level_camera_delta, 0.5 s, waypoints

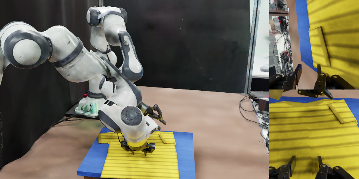R 22 650 1107, 10 76 64, 99 0 -15, 47. L 127 606 1289, 78 62 1, -62 77 14, 35. Camera 765, 0 31 95, 100 0 0

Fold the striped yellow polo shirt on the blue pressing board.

R501500500500500500499 L501502486497501498499
